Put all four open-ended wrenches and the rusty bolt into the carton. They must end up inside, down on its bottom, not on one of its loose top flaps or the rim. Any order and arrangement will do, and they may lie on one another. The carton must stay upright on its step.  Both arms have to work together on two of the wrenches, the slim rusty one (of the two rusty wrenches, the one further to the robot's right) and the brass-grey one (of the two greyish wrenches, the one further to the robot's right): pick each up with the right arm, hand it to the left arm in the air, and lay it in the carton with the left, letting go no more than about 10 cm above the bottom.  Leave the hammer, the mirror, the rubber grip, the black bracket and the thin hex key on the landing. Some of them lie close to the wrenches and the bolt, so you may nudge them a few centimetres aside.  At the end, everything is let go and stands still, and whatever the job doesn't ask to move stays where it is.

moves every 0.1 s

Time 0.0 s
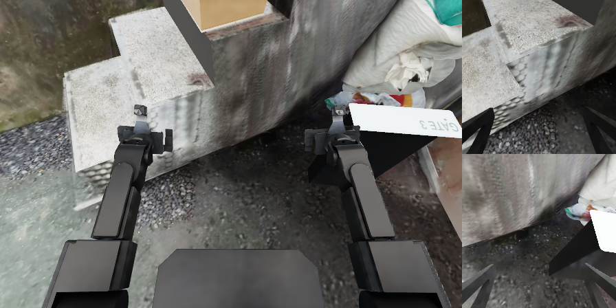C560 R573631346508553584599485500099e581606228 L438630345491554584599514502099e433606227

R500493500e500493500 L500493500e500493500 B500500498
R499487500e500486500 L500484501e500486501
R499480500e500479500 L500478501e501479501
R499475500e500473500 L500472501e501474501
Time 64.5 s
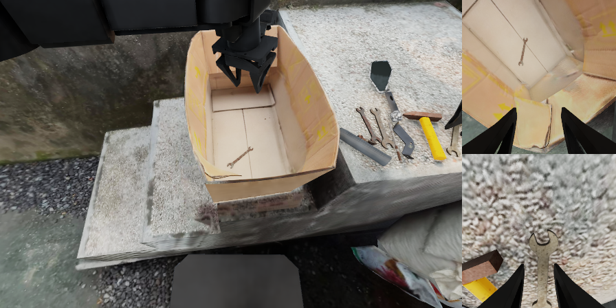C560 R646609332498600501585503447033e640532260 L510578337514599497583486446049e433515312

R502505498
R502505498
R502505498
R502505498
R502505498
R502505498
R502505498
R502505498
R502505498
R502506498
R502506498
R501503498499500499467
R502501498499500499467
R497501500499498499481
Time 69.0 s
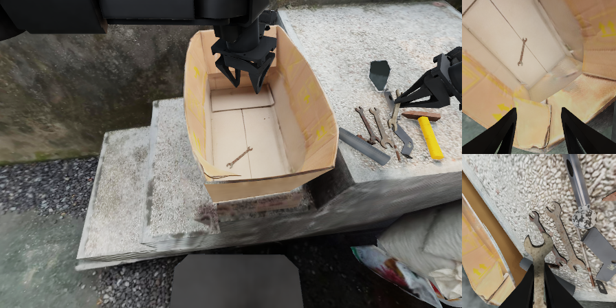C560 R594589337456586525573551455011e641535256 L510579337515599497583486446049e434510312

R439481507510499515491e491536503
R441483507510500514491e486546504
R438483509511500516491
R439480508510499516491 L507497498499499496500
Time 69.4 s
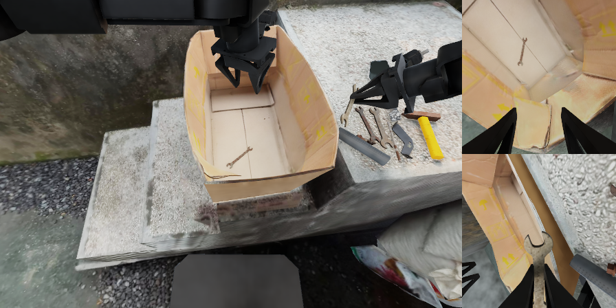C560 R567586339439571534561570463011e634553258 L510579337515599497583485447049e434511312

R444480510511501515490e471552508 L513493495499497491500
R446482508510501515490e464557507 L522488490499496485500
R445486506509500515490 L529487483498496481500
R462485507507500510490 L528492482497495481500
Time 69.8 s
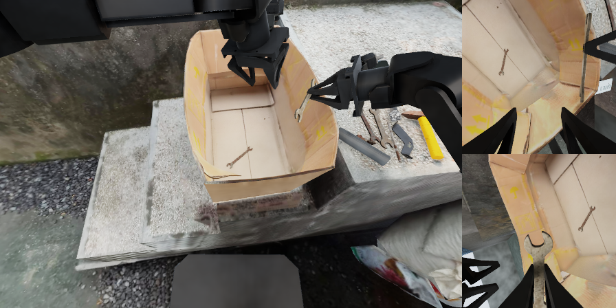C560 R542584339426554539546584472011e621572261 L520574335535594499582469452049e432516312

R477484510506502508490e473527505 L528493484497496481500
R494487510505503504490e482519501 L526501487498497485500
R499492505501502503490 L523509490498498490500
R509495504 L521517491498500495500
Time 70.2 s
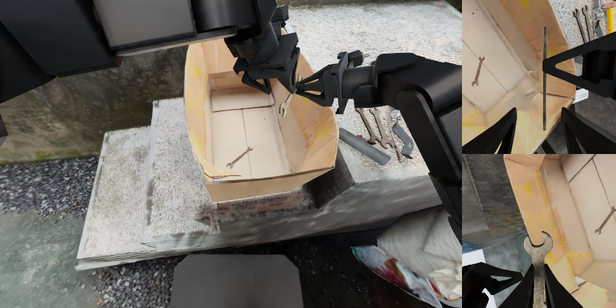C560 R536581340423548542541588476011e614579262 L528577331550587500578455457049e431527312

R511494506 L523520493498501497500e516528501
R511495506 L519518496e516524501
R511494506e500500498 L514517498498499498500
R511494506e500500499 L508507502
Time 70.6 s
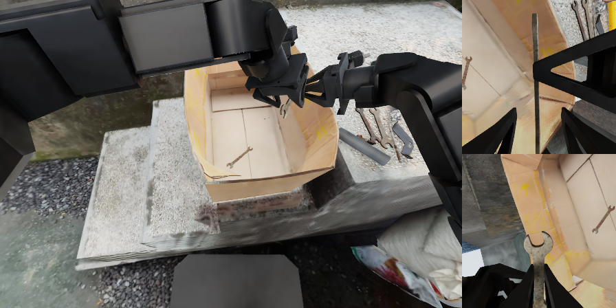C560 R537582340424549542543587475011e614579262 L533583329552586498577453457049e435534312

R510491507502503501490 L505502502
R508493505 L504501501
R508494505 L503501501
R508493506 L503501500
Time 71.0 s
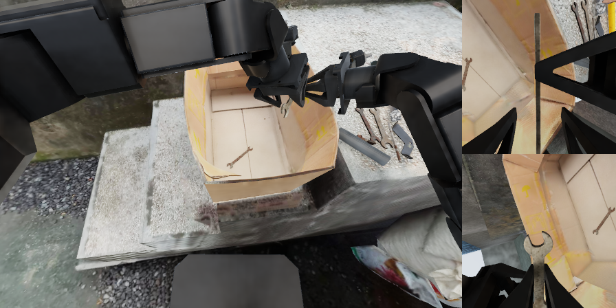C560 R537582341424549542542587476011e614580262 L533583330552586498577453457049e436534312

R508493506 L503501500
R508493506 L503501500
R508493506 L503501500
R508493506 L503501500
R508493506 L503501500
R508493506 L503500500
R507495505 L501499501
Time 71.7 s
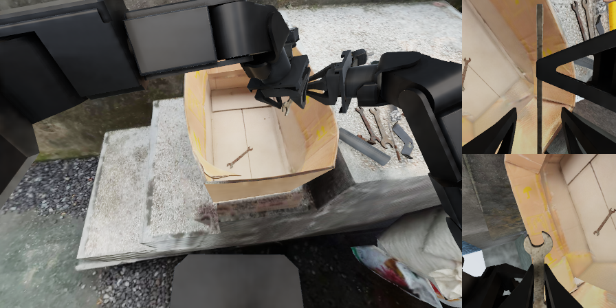C560 R538581341424548543541588476011e614580262 L534584329552586498577453457049e436535312

R506497503 L501499501
R505498503 L501498501
R504498503 L501499501
R504498503 L501498501
R505499503 L501498501
R505498503
R504498503 L501499501
R504498503 L501498501
R504498503
R504498503
R504498503
R503498502 L501498501
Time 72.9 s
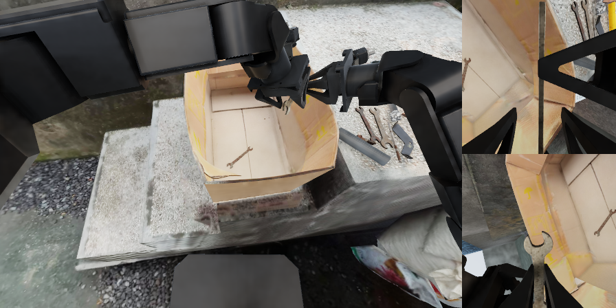C560 R538580341424548544541588476011e614580262 L534584330552585498577452457049e436535312

R503499502
R503500501
R503500501
R503500501
R502500501
R502500501
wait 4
L501499499500500500460
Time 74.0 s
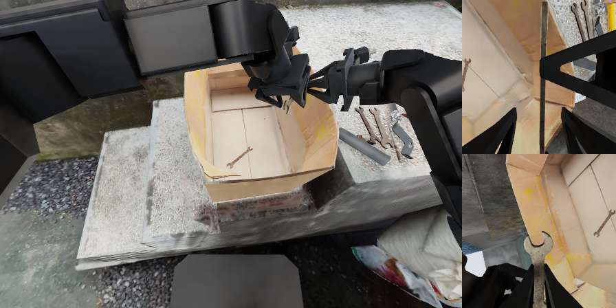C560 R539580342424548544541588476011e614580262 L534583330552585498577452457043e437535312

L502498498500500500460
L502498498500500500465
L501499498500500500486
L500499499
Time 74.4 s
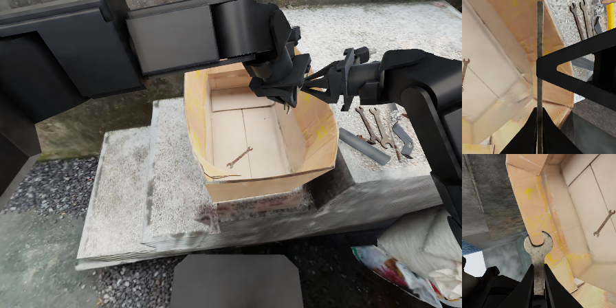C560 R539580342424548544541588476011e614580262 L535583330552585498577452457004e437535312

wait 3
R500500500500500500516
R500500500500500500516
R500500500500500500514
hold
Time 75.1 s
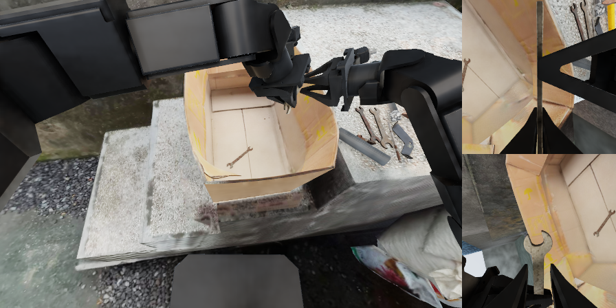C560 R539580342424548544541588476025e614579262 L535583330552585499577453457004e437535312

hold
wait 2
R510495495500499499500
R519491490499499498500
R532490488498498493500 L490500502501502505497
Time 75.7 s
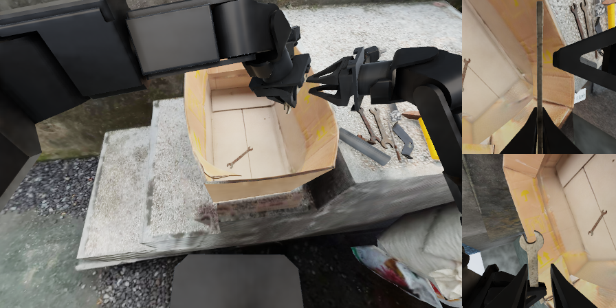C560 R545579340425551543544586474026e619576260 L535583329551586498577453457004e437533312

R534490486498495489500 L479501504502505510497
R538496490497493483500 L464503510504507518497
R538504492495490479500e527455505 L452502516505507522497
R540514496493490476500e522454508 L448508519506508525497
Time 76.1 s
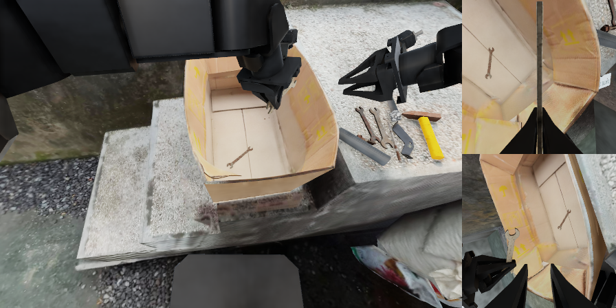C560 R561578337436570532566572476026e630560260 L523585330530595495579472445004e438524313

R541518500492492476500 L449516518506508527497
R545520500491492474500 L461528515505508528497e520480504
R545519499491491475500 L472535512505508528497e534489505
R544519499491491475500 L489546505504509525497
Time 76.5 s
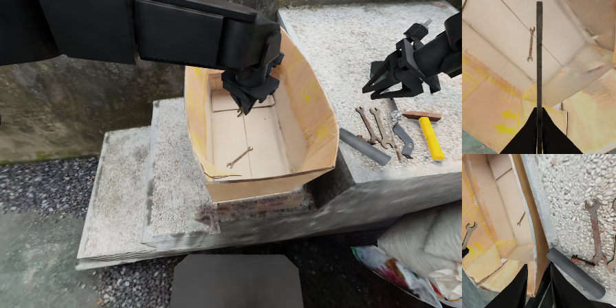C560 R578583337461591517589541482026e635543264 L510596334493600500575505434004e445517315

R544520498491492475500 L495551504505510525497
R541521498491493477500 L495557505503506520497
R539523498492493478500e499473512 L495564503502504515497
R531528497493495483500e498479511 L492570502501501510497
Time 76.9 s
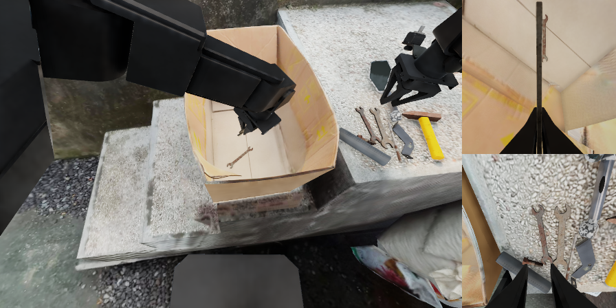C560 R594591337490599505599511491026e635534268 L510618334471596506564524427004e463527315

R526530497494497486500 L492570504501499506497
R515535497496498492500 L493565506501498504497e509559488
R504538495497499497500 L492561506501498503497e506559484
R497533494497499499500e494504508 L495553501499495500497
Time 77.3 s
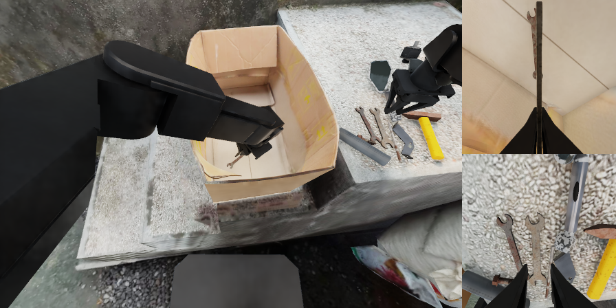C560 R601601338500600504600501491026e635533270 L508645333468595506562526426004e468548310

R493527494496498500500e494500510 L496539506501497501497
R494513496497498500500 L499522509
R494504501 L495514510502498502497e502518491
R494503500 L494507507502499502497e497513494
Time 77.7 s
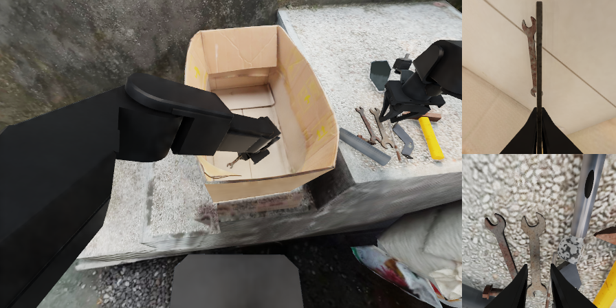C560 R601605337500600502600500492026e634533271 L509653336468594509561528426004e472556307

R493504499 L496506497499496500497
R493504499 L495501500
R493503499 L495499503
R493504499 L495499503
R493504499 L495499503
R493503499 L495499503
R493503499 L495499503
R493503498 L496500502
R493503498 L497500502
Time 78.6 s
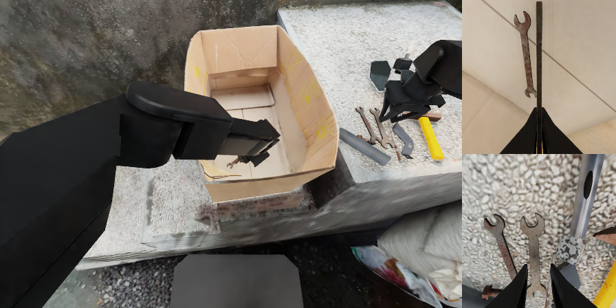C560 R601605337500600502600500492026e634533271 L509655334468594508563527427004e472558306

R492503499 L498500501
R492503498 L497500501
R492503499 L498500501
R492503498 L498499501
R492503498 L498499501
R492503499
R492503499
R493504498
R493503498
R493503498
R492503498
R493503498
R492503498
R492503498
R492504498
R492503498
R492503498
R493504498
R492503498
R492503498
R492504498
R492503498
R492503498
R492503498
R492503498
R492503498
R493503499
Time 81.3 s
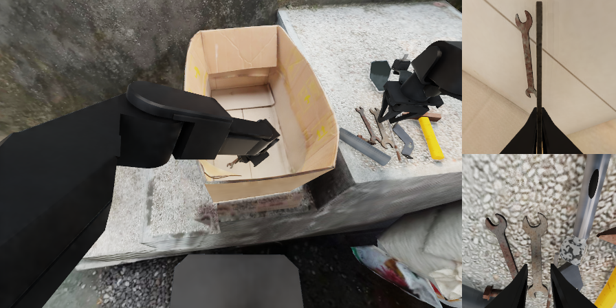C560 R600606337500600501600500492026e634533272 L508655335467594507563527427004e472558306

R496502499
R498501499
hold
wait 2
L500500500500500500540
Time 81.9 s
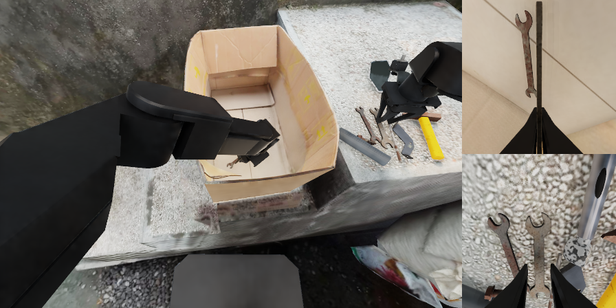C560 R600606337500600501600500493026e634533272 L508655335467594507563527427009e472558306

L500500500500500500540
L500500500500500500537
L499499501500500500517
L499499501500500500506
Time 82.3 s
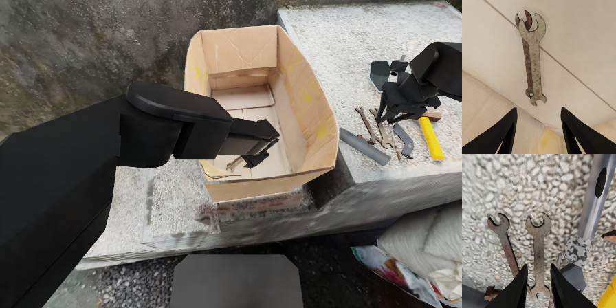C560 R600606337500600501600500493026e634533272 L508655334467594507563527427049e471558306

hold
hold
hold
L500487500
L500475500
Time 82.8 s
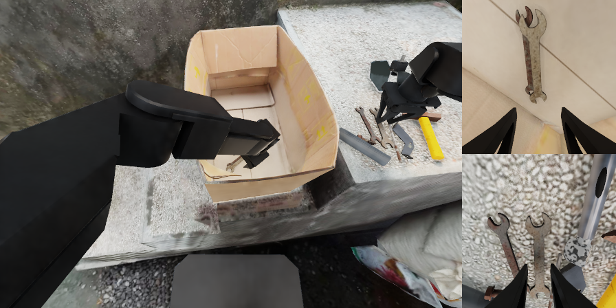C560 R600606337500600501600500493026e633533272 L508653334466594507563528428049e471556307

L501457502
L500446503
Re499491504 L503438502
Re499490505 L504435499500502497500
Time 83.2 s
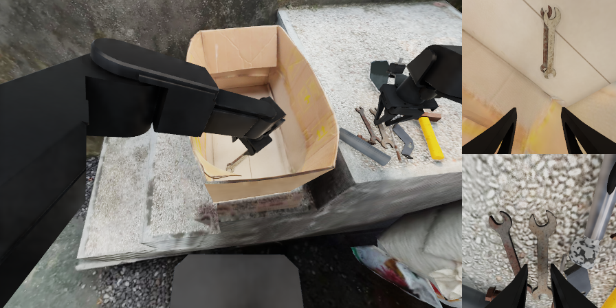C560 R599607336499600500600501493026e633533273 L507632335465594506564528428049e464544312

R503495502 L505433498501501496500
R503495503 L503433499501499495500
R503497501 L503433499503495493500
R502497501 L503433499504492491500e480451504
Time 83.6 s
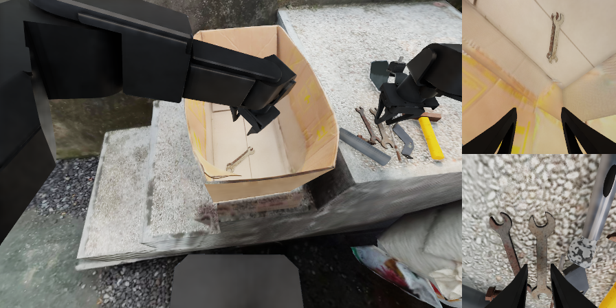C560 R599607336499600500600501493026e633531273 L508608335471596505571525435049e455528315

R502497501 L498438496505491489500e475453501
R502497501e500491502 L491440500508490489500
R503500501e499492503 L477455490505488487500
R506501502 L467465486505488487500
